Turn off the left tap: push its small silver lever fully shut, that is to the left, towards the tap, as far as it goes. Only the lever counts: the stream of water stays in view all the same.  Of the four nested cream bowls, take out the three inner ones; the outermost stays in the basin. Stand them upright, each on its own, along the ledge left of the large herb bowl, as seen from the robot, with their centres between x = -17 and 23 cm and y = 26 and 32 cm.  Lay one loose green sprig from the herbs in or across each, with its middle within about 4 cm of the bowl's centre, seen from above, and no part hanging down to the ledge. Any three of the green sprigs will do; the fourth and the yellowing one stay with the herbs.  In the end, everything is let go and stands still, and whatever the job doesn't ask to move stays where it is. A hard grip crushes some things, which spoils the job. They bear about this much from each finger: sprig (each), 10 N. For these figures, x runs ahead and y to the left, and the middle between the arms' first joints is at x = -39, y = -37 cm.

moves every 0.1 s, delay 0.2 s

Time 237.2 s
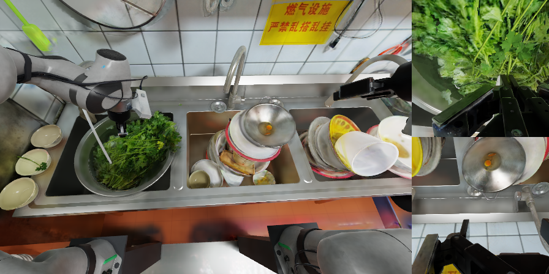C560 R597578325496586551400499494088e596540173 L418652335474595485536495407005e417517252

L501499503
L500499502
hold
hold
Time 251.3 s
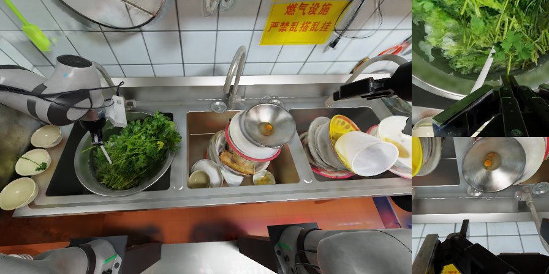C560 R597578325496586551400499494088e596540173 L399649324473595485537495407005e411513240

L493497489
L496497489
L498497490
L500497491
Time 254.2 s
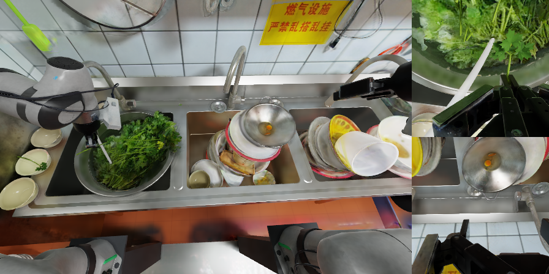C560 R597578325496586551400499494088e596540173 L396649321474595485536495407005e409513237

L491499494
L489498492
L489498490
L489498489
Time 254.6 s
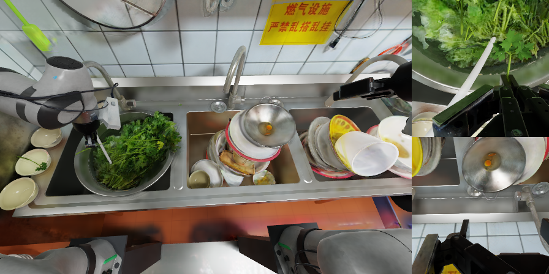C560 R597578325496586551400499494088e596540173 L395649322473595485536495407005e409513238

L491498489
L494498489
L497498490
L499497491
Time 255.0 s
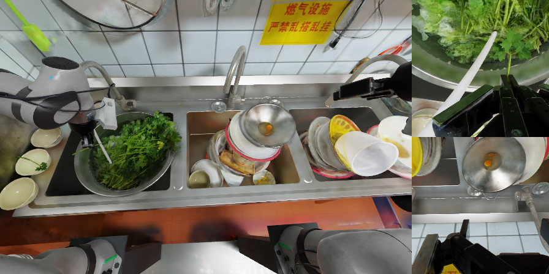C560 R597578325496586551400499494088e596540173 L392649321473595484537495407005e409513237

L499497492
L499497492
L499497492
L500496494
L501496496
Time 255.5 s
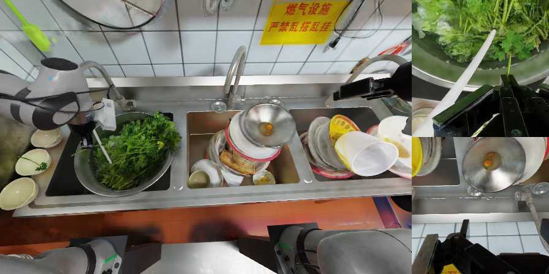C560 R597578325496586551400499494088e596540173 L391649320473595484537494407005e409513237

L501497498
hold
hold
L500502502
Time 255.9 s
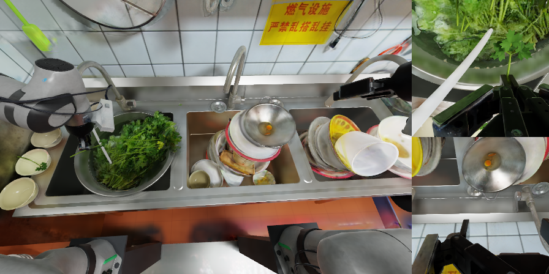C560 R597578325496586551400499494088e596540173 L391648318474595485537495407005e408512234

L499502502
L499502502
L499502502
L499502502
L499502502
L499502502
L500502502
L500502502
L500502502
L500501502
hold
L500499502
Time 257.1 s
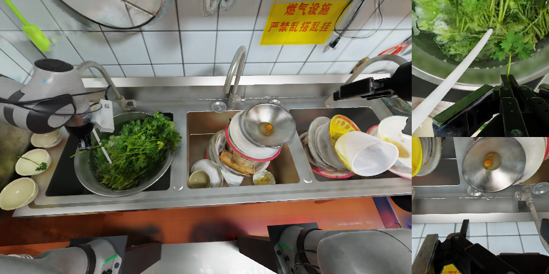C560 R597578325496586551400499494088e596540173 L391648318474595485536495407005e408512234

hold
hold
L497499497
L494499495
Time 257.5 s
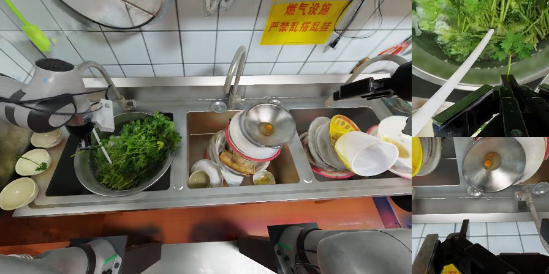C560 R597578325496586551400499494088e596540173 L391648319474595485536495407005e408512235

L491499493
L490499492
L490498491
L491498490
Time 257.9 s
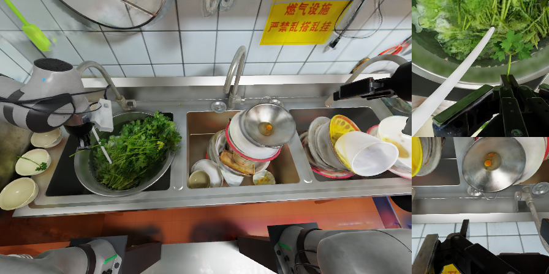C560 R597578325496586551400499494088e596540173 L390648319473595485537495407005e408512235

L493498490
L497498490
L499498491
L501498491
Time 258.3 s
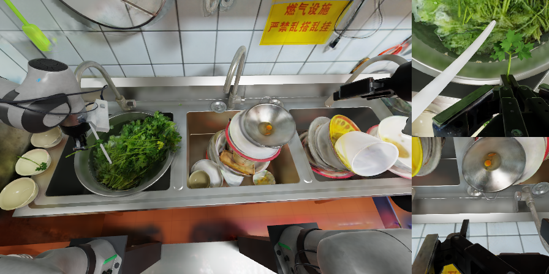C560 R597578325496586551400499494088e596540173 L387648318473595484537495407005e408512235

L501498492
L501498492
L501498492
L501497493
L502496495
L501496497
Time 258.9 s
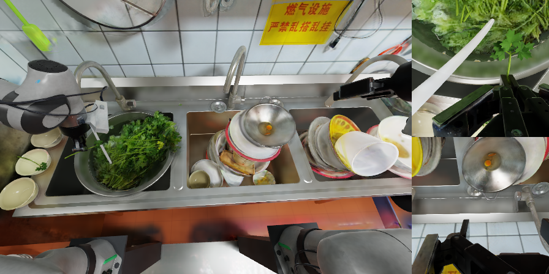C560 R597578325496586551400499494088e596540173 L386649317473595483537494407005e407512234

L501497498
hold
hold
hold
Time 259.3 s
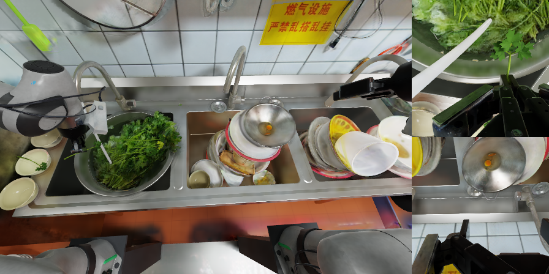C560 R597578325496586551400499494088e596540173 L387647316474595485537495407005e407512232

L500502502
L500502502
L500502502
L499502502
L499502502
L499502502
L499502502
L499502502
L499502502
L499501502
hold
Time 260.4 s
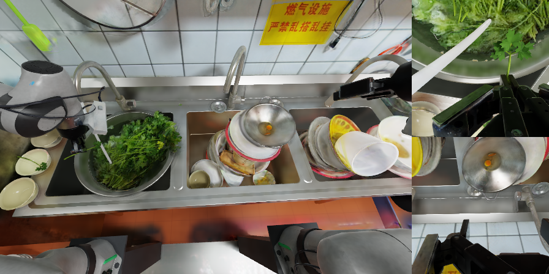C560 R597578325496586551400499494088e596540173 L387647315474595485536495407005e407512231

L499499502
hold
L496499498
L494499496
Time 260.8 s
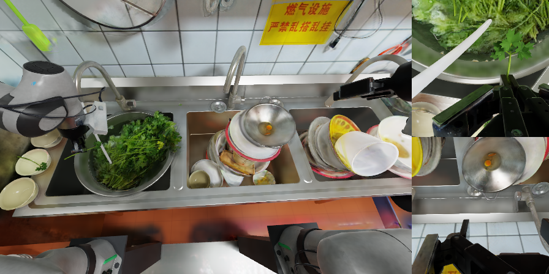C560 R597578325496586551400499494088e596540173 L387648316474595485536495407005e407512232

L492499494
L491499492
L492499492
L493498491
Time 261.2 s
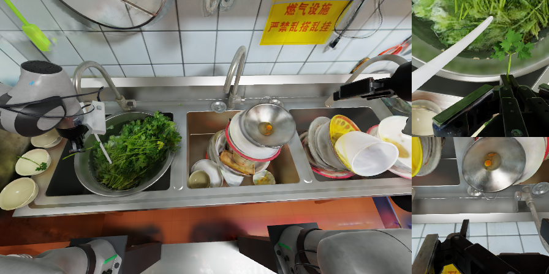C560 R597578325496586551400499494088e596540173 L384648316473595484537495407005e407512232

L495498491
L498498492
L500498492
L502498493
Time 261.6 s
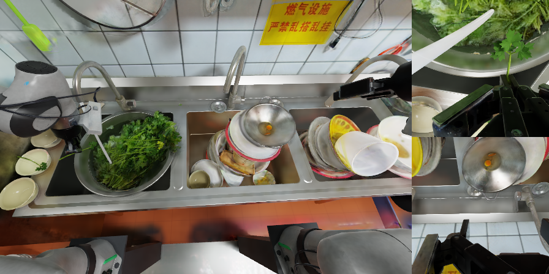C560 R597578325496586551400499494088e596540173 L382648315473595484537495407005e407512232

L503498493
L503498493
L503498493
L503498493
L503497495
L502497497
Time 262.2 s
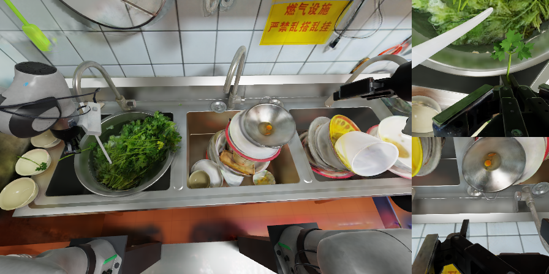C560 R597578325496586551400499494088e596540173 L382648314473595483537494407005e406512231

L501497498
L500498500
hold
hold
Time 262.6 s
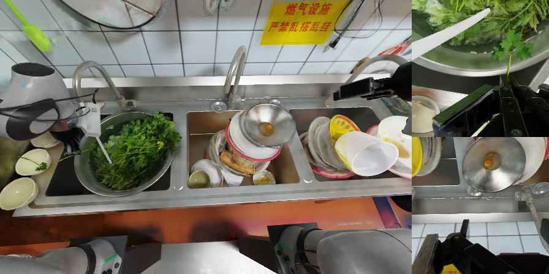C560 R597578325496586551400499494088e596540173 L382647313474595485536495407005e406512229

L499502501
L499502501
hold
hold
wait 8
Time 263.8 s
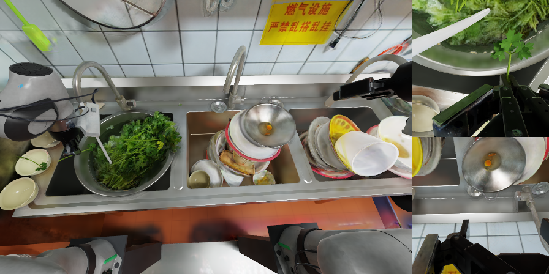C560 R597578325496586551400499494088e596540173 L382647313474595485536495407005e406512228

L496499499
L493498497
L491498496
L491498495
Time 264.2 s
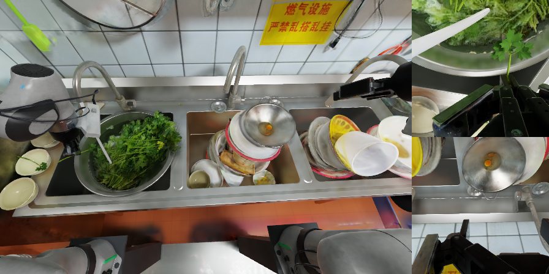C560 R597578325496586551400499494088e596540173 L382648313474595485536495407005e406512229

L492498495
L493497494
L495497494
L497497495
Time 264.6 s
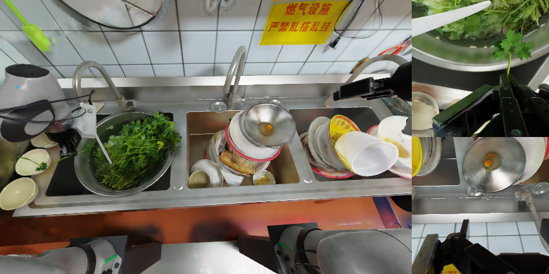C560 R597578325496586551400499494088e596540173 L379647312473595484537495407005e406512229

L500497496
L502497496
L503497496
L503497496
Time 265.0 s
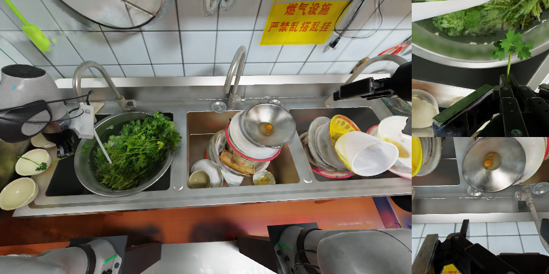C560 R597578325496586551400499494088e596540173 L377648311473595484537494407005e406512229

L503497497
L502497497
L502496498
L502497498
L501498499
hold
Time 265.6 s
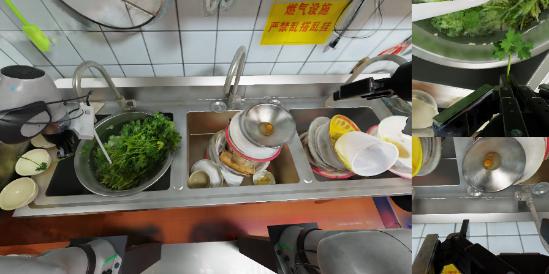C560 R597578325496586551400499494088e596540173 L378647311474595485537495407005e405512227

hold
hold
hold
L495501498
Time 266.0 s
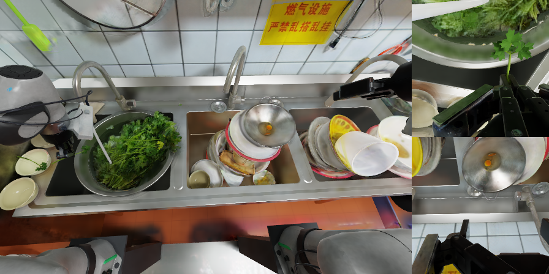C560 R597578325496586551400499494088e596540173 L378647310474595485536496407005e405512226

L492500497
L490500496
L490500495
L490500495
L491500495
L493499496
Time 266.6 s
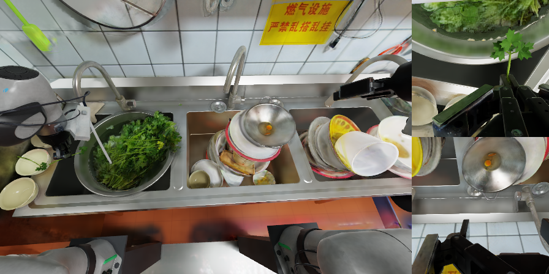C560 R597578325496586551400499494088e596540173 L375647309473595484537495407005e405512226

L495499498
L498499499
hold
hold
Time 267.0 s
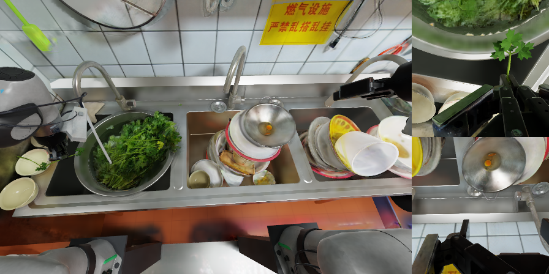C560 R597578325496586551400499494088e596540173 L373647308473595484537494407005e405512225

hold
L496499500
L493499500
L490499500
L489500500
L489500500
